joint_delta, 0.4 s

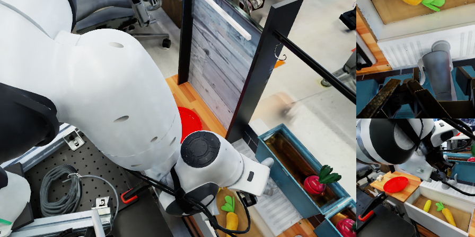R joints -31 43 1 -124 -31 196 11, 585 -237 255, 46 -8 -88, 17 99 0, 54. Camera 295 -386 972, 26 50 -83, 89 -46 0

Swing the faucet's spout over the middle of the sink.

R533494483485515512507488
